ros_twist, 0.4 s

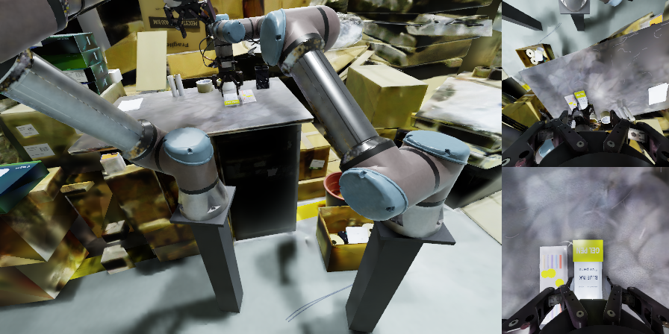R 594 321 805, 0 0 -100, -29 96 0, 68. L 370 341 1080, 46 0 -89, 2 100 0, 88. Camera -475 19 1159, 79 17 -58, 16 -98 -8

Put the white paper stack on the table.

right_twist: {linear: {x: -0.083, y: -0.219, z: 0.083}, angular: {x: -0.01, y: 0.01, z: 0.24}}
right_gripper: {position: 0.068}
left_twist: {linear: {x: 0.000, y: 0.000, z: 0.000}, angular: {x: 0.00, y: 0.00, z: 0.00}}
left_gripper: {position: 0.088}
